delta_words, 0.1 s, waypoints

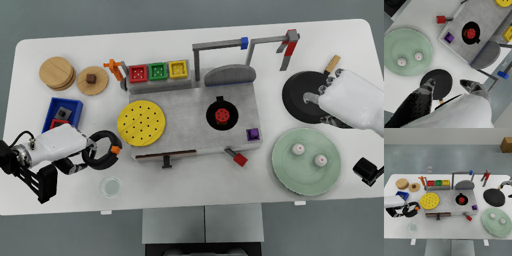R 225 613 228, -25 94 23, -66 -34 66, 43, tips 0 118 195, 1 178 211, -15 120 160, -37 126 155, -58 132 150. L -284 762 154, 31 92 -25, 59 2 81, 15, tips 6 110 200, 7 160 212, 18 115 159, 40 119 155, 62 123 151. Camera 861, -4 95 30, 100 4 0

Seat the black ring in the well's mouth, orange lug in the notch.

R left 99 up 37 near 12 tipaway 16 ccw 21 tipleft 4 close 2l500500500 L right 83 up 67 near 5 tipnear 19 ccw 8 tipright 21 close 15
